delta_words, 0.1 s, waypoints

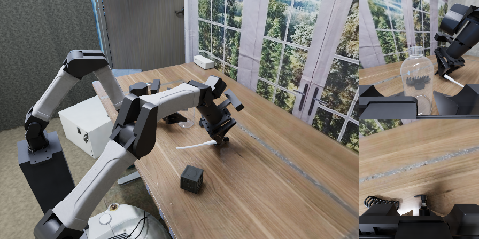R 138 571 719, 53 81 25, 28 10 -95, 45. L 22 555 849, 100 -4 -6, -6 3 -100, 74. Camera 603, 0 56 83, 100 0 0

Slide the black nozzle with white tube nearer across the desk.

R down 13 near 7 tipnear 2 tipleft 1 open 1 L left 1 down 13 away 3 tipnear 1 ccw 2 tipleft 2
